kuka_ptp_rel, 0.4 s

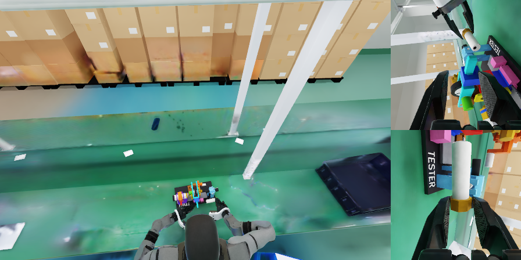R joints -37 -67 81 -37 -13 51 -20, 274 -118 82, 84 31 -45, 44 12 89, 26. L joints -10 46 -21 -7 64 -41 10, 235 27 119, 41 -90 -13, 2 16 -99, 36. Camera -47 25 1129, 66 -4 -75, -7 -100 -1

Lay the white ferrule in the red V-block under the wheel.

R: PTP_REL {A1 2.15, A2 5.34, A3 0.79, A4 1.64, A5 -3.18, A6 2.16, A7 -5.38}
R: GRIP(0.0)
L: PTP_REL {A1 -0.28, A2 -0.27, A3 -0.26, A4 0.16, A5 -0.02, A6 0.22, A7 -0.36}
